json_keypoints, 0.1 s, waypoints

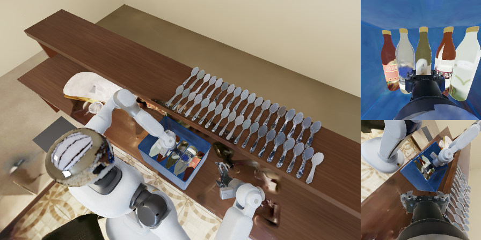R 331 -367 331, 35 55 -76, 63 46 62, 101. L 403 -76 45, 16 -15 -97, 8 99 -14, 62. Camera -18 -346 1373, 44 26 -86, 51 -86 0
{"right": {"points": [289.4, -432.7, 422.3, 293.2, -395.0, 293.3, 369.8, -339.3, 368.6]}, "left": {"points": [383.3, -57.8, 162.2, 406.1, -35.3, 39.5, 399.9, -116.2, 50.8]}}

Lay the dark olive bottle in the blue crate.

{"right": {"points": [288.7, -432.8, 422.2, 292.8, -395.2, 293.0, 369.3, -339.0, 369.3]}, "left": {"points": [382.3, -58.3, 149.6, 404.0, -56.4, 29.8, 400.9, -96.6, 35.5]}}
